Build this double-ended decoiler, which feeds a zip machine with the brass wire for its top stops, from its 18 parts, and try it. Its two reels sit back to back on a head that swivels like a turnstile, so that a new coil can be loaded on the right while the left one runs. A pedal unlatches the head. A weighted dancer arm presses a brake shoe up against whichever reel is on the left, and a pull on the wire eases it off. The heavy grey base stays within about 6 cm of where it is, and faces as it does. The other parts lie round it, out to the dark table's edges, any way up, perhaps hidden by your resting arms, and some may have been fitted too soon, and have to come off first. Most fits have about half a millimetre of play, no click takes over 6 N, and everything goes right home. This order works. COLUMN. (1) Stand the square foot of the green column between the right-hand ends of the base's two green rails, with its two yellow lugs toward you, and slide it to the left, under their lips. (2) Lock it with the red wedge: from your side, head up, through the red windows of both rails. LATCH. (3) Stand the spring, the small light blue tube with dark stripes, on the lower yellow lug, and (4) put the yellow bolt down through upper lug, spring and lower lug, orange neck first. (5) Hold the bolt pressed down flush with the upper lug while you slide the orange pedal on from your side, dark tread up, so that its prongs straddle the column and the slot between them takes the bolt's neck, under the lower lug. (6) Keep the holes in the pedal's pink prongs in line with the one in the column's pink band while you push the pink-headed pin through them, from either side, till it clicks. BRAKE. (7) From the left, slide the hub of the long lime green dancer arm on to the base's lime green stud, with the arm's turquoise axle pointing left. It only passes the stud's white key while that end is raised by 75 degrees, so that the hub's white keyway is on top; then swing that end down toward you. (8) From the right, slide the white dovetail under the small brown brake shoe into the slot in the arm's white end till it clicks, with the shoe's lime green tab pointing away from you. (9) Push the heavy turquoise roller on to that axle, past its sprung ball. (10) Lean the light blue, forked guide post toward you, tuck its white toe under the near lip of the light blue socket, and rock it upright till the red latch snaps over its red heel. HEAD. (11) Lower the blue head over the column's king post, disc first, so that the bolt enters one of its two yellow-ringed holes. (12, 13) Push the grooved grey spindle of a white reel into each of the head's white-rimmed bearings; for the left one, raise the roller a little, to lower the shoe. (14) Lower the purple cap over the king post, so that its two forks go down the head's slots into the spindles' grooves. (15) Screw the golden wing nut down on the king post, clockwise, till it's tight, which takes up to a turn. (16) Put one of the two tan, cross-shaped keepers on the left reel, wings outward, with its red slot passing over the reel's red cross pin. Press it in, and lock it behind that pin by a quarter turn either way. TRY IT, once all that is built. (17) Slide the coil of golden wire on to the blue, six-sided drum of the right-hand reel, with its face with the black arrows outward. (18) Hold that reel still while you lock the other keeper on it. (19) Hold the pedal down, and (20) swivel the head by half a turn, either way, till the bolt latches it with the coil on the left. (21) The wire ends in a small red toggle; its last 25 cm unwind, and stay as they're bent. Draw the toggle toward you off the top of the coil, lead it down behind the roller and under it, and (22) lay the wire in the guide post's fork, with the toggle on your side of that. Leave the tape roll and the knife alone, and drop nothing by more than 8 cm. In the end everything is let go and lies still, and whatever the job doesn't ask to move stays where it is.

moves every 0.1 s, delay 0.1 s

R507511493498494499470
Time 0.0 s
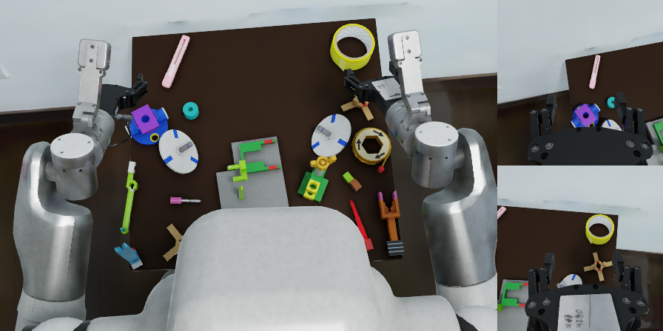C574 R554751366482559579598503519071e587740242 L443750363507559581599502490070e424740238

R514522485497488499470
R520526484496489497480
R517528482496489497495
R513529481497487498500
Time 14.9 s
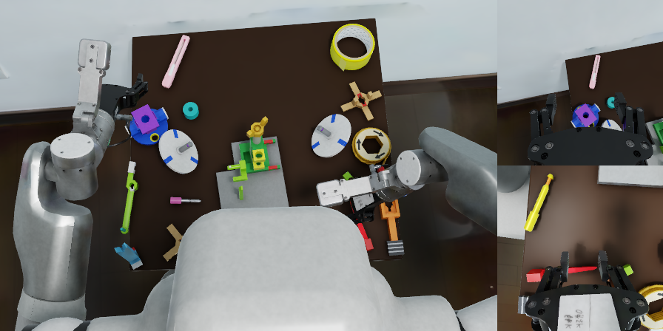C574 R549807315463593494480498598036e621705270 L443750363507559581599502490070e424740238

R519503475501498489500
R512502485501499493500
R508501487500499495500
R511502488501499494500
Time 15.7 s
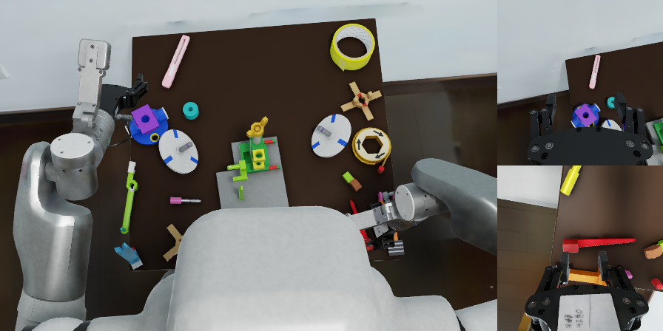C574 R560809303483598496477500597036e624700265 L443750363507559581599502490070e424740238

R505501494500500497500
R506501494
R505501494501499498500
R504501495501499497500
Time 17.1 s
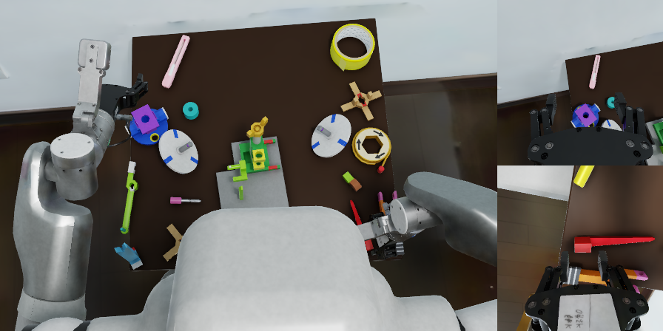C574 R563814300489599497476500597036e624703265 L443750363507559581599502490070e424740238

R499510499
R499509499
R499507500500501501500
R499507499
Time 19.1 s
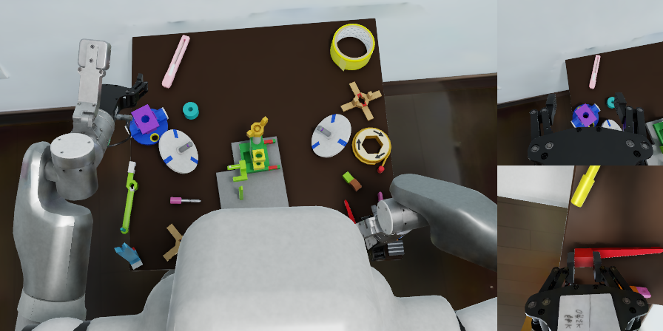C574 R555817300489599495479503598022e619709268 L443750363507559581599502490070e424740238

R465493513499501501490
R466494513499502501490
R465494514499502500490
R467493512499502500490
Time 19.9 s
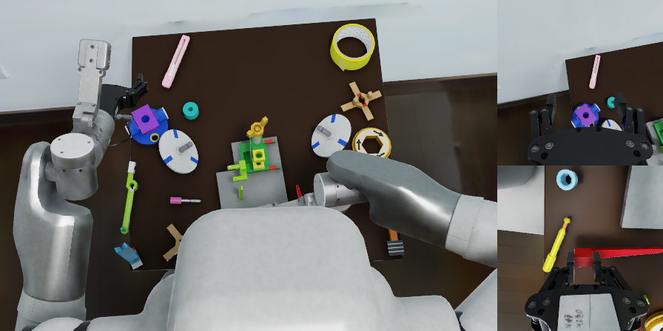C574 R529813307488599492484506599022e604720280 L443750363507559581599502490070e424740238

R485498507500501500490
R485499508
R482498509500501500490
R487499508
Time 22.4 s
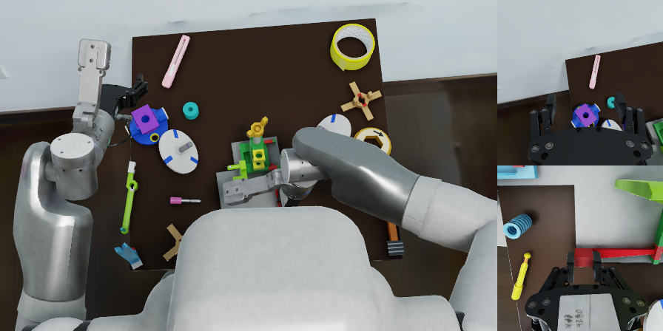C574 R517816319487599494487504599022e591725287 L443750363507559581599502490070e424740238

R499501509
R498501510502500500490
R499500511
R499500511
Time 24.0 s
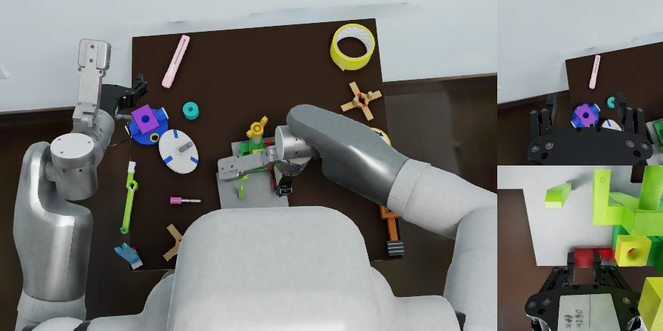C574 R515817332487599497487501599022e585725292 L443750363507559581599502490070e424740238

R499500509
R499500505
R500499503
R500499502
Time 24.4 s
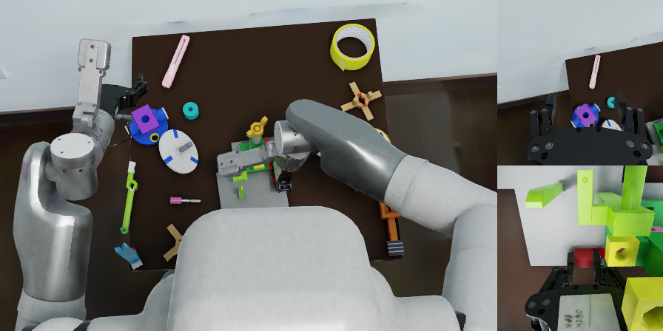C574 R515817334487599497487501599022e584724293 L443750363507559581599502490070e424740238

R500499502
R500499502
R500499502
R499499502
R499499502
R500499502500500500514
R500499502500500500507
R500499502
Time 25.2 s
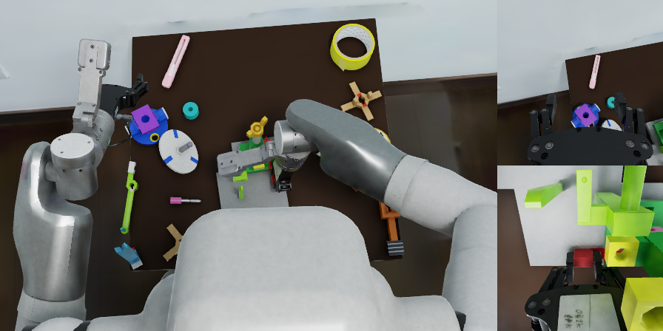C574 R515817334487599497487501599026e584724293 L443750363507559581599502490070e424740238

hold
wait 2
R499499502
R499499504
R499498505
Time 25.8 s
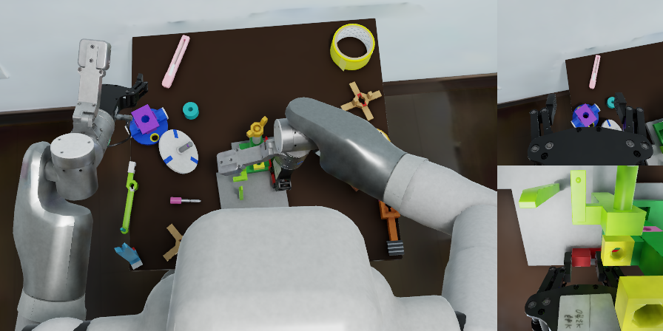C574 R514817335487599497487501599028e583724293 L443750363507559581599502490070e424740238

R500498505
R500498504
R500499503
R500499503
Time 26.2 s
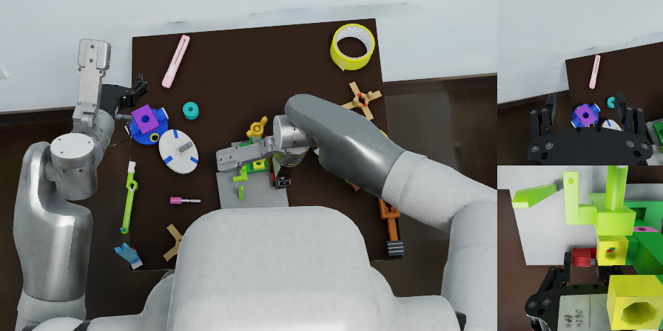C574 R514816336487599496487502599029e583723294 L443750363507559581599502490070e424740238

R500499503
R500499503
R500499503
R500499503
R500499503
R501493500
R502487497
R513478495501500500538
R523474493500501500538
R535469494500503500526
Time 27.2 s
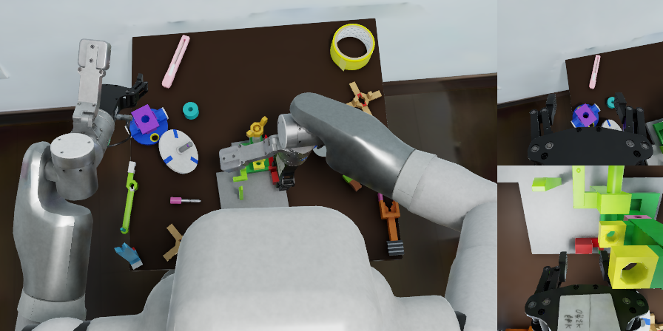C574 R517810335487599498487501599049e588721293 L443750363507559581599502490070e424740238

R541465492499505499508
R539459494499507498500
R532454497499508498500e532468497
R519448503499510499500e522466505
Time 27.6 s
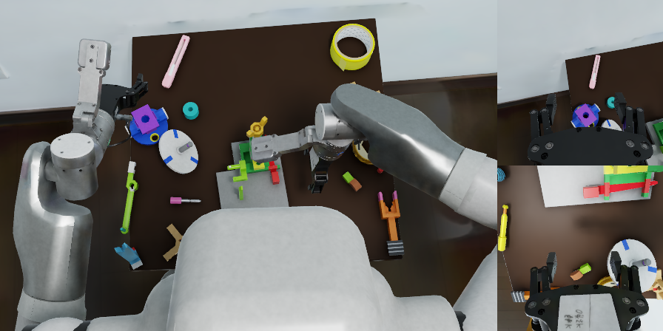C574 R532795333488599497496502600065e602713291 L443750363507559581599502490070e424740238

R512446507500512497500
R494448511500513497500
R482452516498510501500
R485472511498503503500e492494512
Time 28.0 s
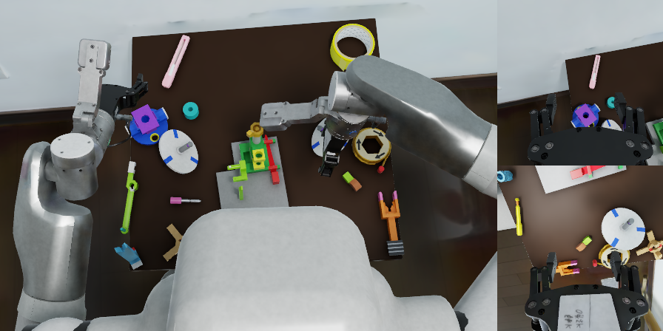C574 R534773336491600497513504599065e606702295 L443750363507559581599502490070e424740238

R497491506
R500502497
R500502496
R500502497
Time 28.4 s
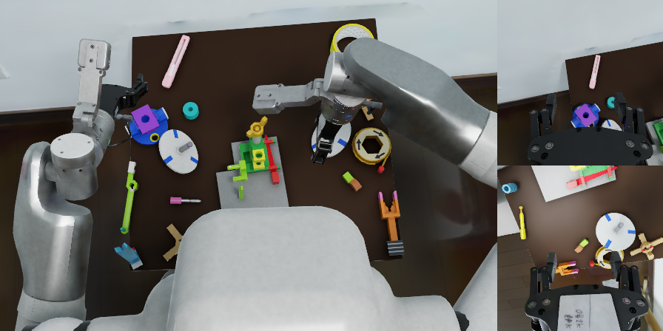C574 R532768339489599497515504599065e604700298 L443750363507559581599502490070e424740238

R500502497
R500502498
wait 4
R488499506498502502500
R488499506498502502500
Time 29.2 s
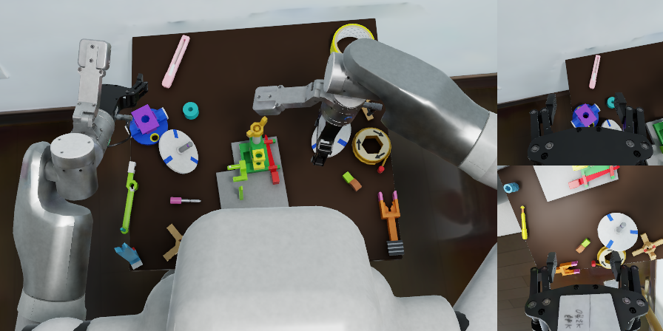C574 R531769339489599496516506599065e604701298 L443750363507559581599502490070e424740238

R494499504
hold
hold
hold
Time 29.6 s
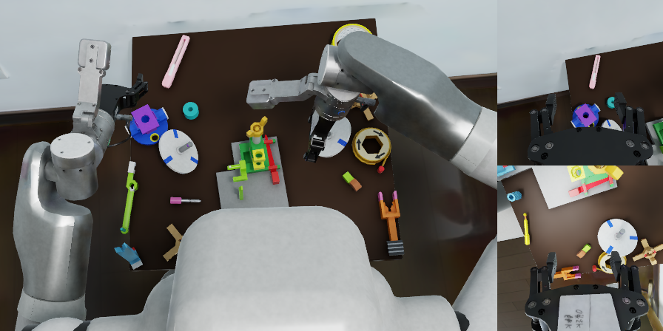C574 R529769340487599495517507598065e601702300 L443750363507559581599502490070e424740238

hold
R490500506499502502500
R490500506
R495500502
hold
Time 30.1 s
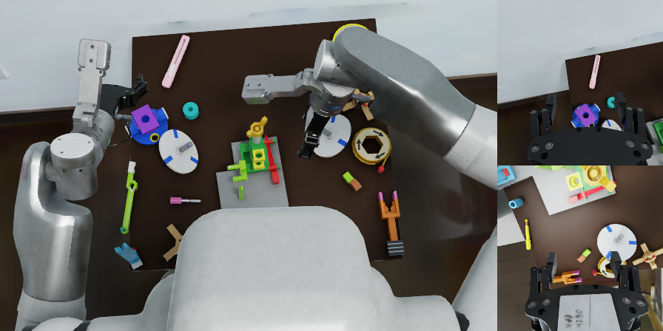C574 R526769342486599494518509598065e599703300 L443750363507559581599502490070e424740238

hold
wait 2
R490500505498501501500
R490500506
R496499504
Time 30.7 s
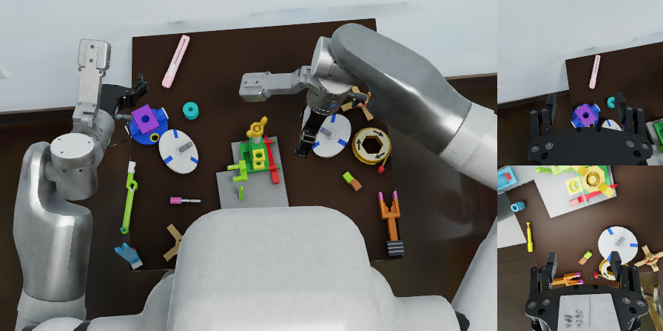C574 R524769342485599492519510598065e598703301 L443750363507559581599502490070e424740238

hold
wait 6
R497499506495500496500
R497499506495500496500
R500496508
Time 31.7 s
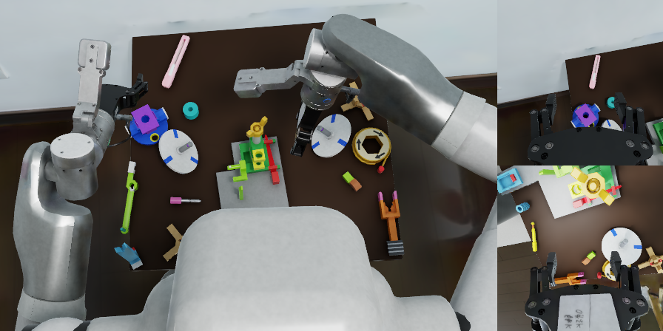C574 R523769343487598488519514597065e595700305 L443750363507559581599502490070e424740238

Re500492503
Re500493503
R502500502
hold
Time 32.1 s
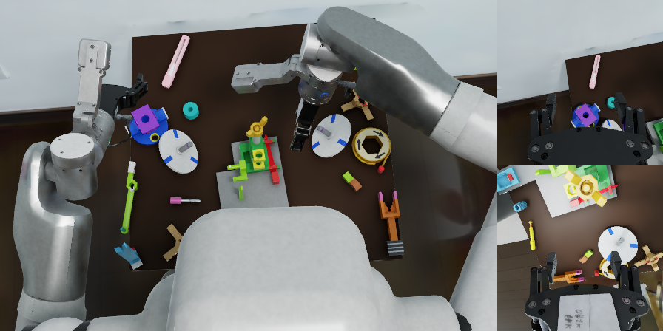C574 R523768345488599488519514597065e594697307 L443750363507559581599502490070e424740238

hold
hold
hold
hold
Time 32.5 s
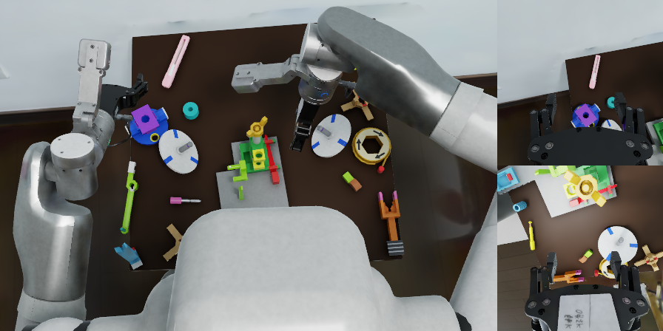C574 R523768344488599488519514597065e594697307 L443750363507559581599502490070e424740238

hold
hold
R498499503499499505500
R496499505498498511500
R498501506497499512500
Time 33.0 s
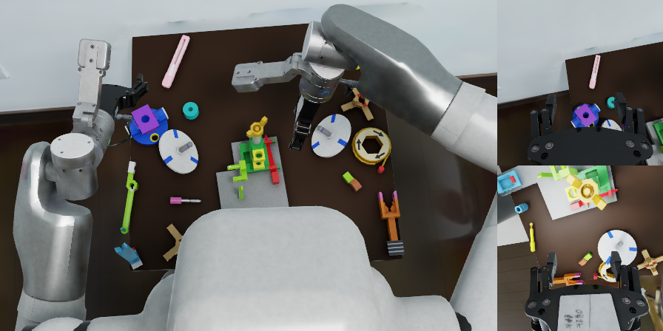C574 R522768345483598487516516597065e595698306 L443750363507559581599502490070e424740238

R500502502498500507500e505499497
Re503495501
hold
hold
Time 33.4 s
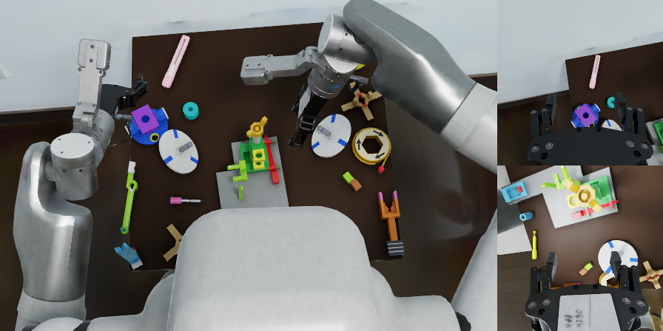C574 R522768346475596485515520597065e597697305 L443750363507559581599502490070e424740238

Re501486505
Re502471510
R503499503e501464511
R504500504e499463511
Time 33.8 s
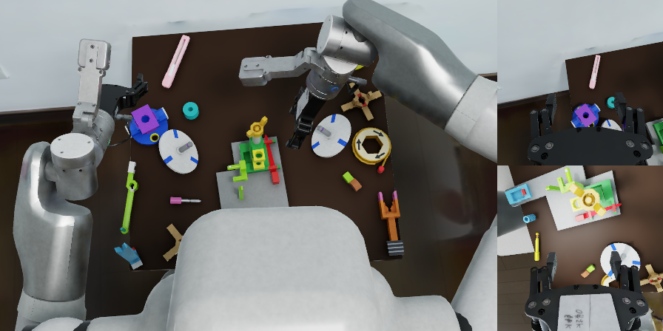C574 R520768345473595483514521597065e598692307 L443750363507559581599502490070e424740238

R506501506502501497500e496459511
R508500510504501497500e494455511
R509500511504501497500e492453510
R509501509502503498500e488452509
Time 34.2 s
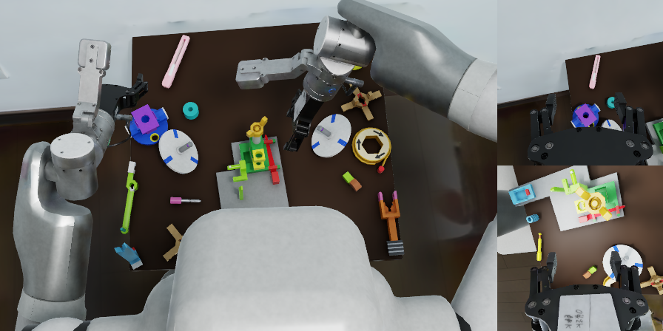C574 R520768344474595482512522597065e596680310 L443750363507559581599502490070e424740238

R507501507501503499500e484450509
R507500506501503499500e479446509
R508499507502503498500e480453507
R508499508502503498500
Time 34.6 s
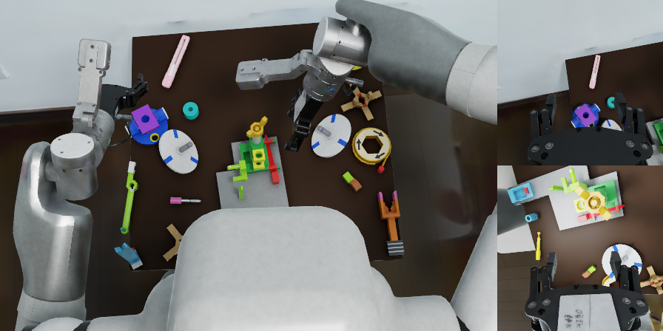C574 R520768345476596483513520597065e592668313 L443750363507559581599502490070e424740238

R504499505501503500500
R502500503500503501500
R502499503
hold
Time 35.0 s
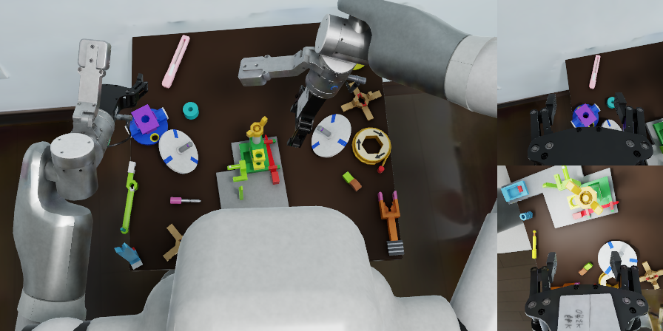C574 R521768346476596484514519597065e590664313 L443750363507559581599502490070e424740238

hold
hold
hold
hold
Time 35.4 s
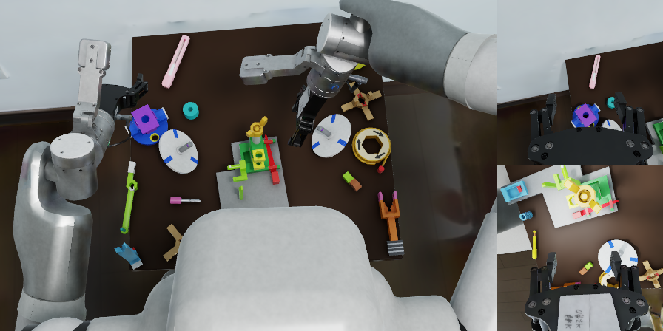C574 R522768346476596484515520597065e589662314 L443750363507559581599502490070e424740238

R491500501501506496500
R483500502502512491500
R476499498501513491500
R475500498501513491500
